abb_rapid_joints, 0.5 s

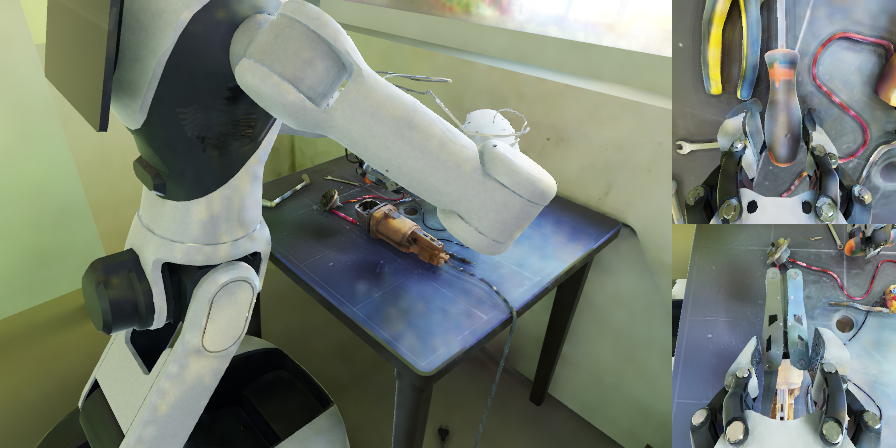R joints -39 -32 27 -101 -38 -52 27, 358 -103 157, -4 77 -64, 100 5 1, 50. L joints 54 -89 -57 -70 75 48 -65, 523 133 34, 44 15 -88, 31 -95 -1, 38. Camera -336 -725 649, 53 65 -55, 77 -64 0
T_ROB_R: MoveAbsJ [-38.7,-32.2,27.2,-100.9,-37.8,-52.4,27.3], vmax, fine, tool0;
T_ROB_R: g_MoveTo 50.5;
T_ROB_L: MoveAbsJ [54.0,-88.7,-56.9,-69.5,74.8,47.6,-64.8], vmax, fine, tool0;
T_ROB_L: g_MoveTo 38.5;

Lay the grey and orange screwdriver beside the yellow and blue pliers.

T_ROB_R: g_MoveTo 9.5;
T_ROB_L: MoveAbsJ [55.4,-91.3,-60.1,-67.4,76.1,45.4,-63.0], vmax, fine, tool0;
T_ROB_L: g_MoveTo 0.0;
